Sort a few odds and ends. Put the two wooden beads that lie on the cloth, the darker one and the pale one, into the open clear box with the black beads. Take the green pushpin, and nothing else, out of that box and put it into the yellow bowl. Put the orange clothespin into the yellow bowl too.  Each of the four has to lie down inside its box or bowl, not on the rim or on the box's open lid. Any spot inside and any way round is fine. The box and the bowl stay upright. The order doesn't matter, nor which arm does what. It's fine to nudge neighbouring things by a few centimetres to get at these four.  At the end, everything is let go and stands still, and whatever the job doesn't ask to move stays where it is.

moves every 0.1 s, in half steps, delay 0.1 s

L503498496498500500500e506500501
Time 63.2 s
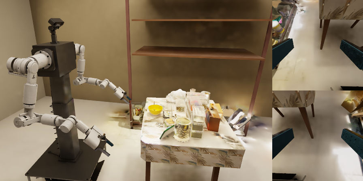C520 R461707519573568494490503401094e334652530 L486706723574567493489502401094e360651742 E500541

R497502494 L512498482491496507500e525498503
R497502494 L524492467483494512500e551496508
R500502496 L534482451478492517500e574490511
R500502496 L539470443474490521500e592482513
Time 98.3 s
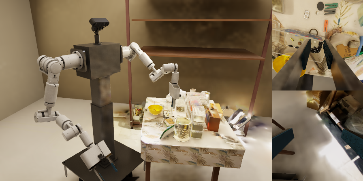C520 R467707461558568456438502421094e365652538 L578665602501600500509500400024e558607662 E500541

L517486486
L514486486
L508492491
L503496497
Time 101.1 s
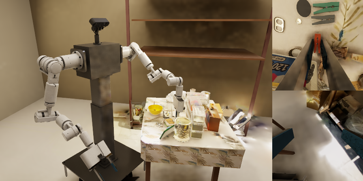C520 R467707461558568456438502421094e365652538 L585690596500600500508500400010e554608657 E500541

hold
hold
hold
L500490500500500500506
L500478500
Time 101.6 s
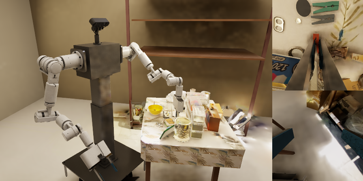C520 R467707461558568456438502421094e365652538 L585690596500600500507500400006e554608656 E500541

L500474500
L500474500
L500474500
L501472502
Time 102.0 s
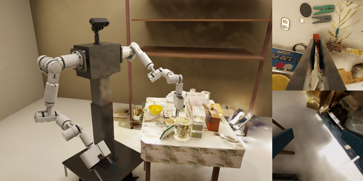C520 R467707461558568456438502421094e365652538 L585684596500600500507500400006e555607657 E500541

L501472502
L500474500
L502474499
L502474499
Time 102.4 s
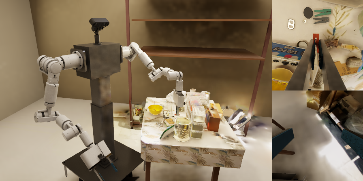C520 R467707461558568456438502421094e365652538 L585679596500600500507500400006e556605657 E500541

L500472500
L500472500
L500486500
hold
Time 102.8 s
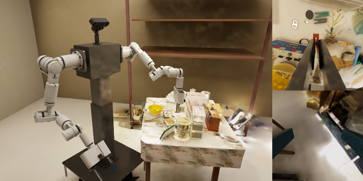C520 R467707461558568456438502421094e365652538 L585673595501600500507500400006e557603657 E500541

hold
hold
L496494501e500498500
L478478502500498503500e503500503
L457460504499496508500e505500506
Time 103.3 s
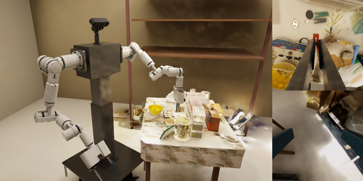C520 R467707461558568456438502421094e365652538 L583672595500600499508499400006e558603657 E500541

L440444512500496510500e507500512
L432432527502498509500e510500515
L430428541503500507500e509502518
L434428551505502506500e509502518
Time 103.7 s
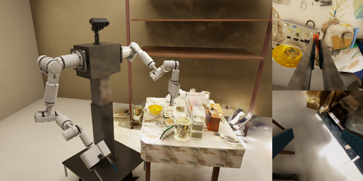C520 R467707461558568456438502421094e365652538 L570659600493600500511501401006e559603660 E500541

L444436564507504502500e509500518
L456444567507506497500e509502518
L469454564506504495500e507500515
L482466551505504496500e504500512
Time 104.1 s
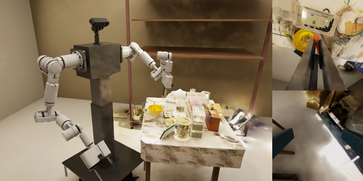C520 R467707461558568456438502421094e365652538 L558644615494600506508506401006e561603664 E500541

L491482530e502500506
L496494511e501500502
hold
hold
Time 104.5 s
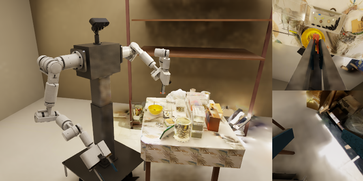C520 R467707461558568456438502421094e365652538 L557642619495600507507507401006e561605666 E500541

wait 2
L497526503e496514508
L484590513504498502500e484552531
L467654529508496504500e469588556
L451682545508498504500e457600574
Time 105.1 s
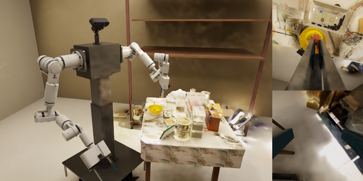C520 R467707461558568456438502421094e365652538 L554655621494599509509509401006e559611670 E500541

L445666553505502503500e454588576
L458608540504504505500e466556553
L481542518e485520520
L495506504
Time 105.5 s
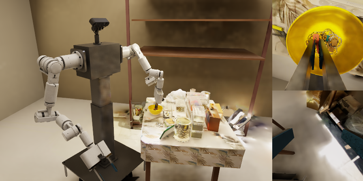C520 R467707461558568456438502421094e365652538 L545684629491599513507513401006e552626682 E500541

L500500500
hold
hold
L502500499499500498515
L500500500499500498515
